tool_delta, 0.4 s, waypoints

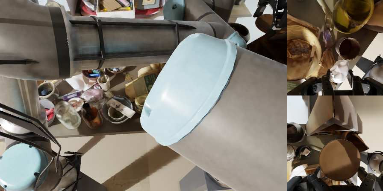R 357 365 480, 0 100 0, 7 0 -100, 85. L 202 549 428, 1 98 -17, 62 -15 -77, 42. Camera 724, -1 85 53, 100 1 0

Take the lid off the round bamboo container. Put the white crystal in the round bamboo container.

R500500500500500500460 L551551549500500498460
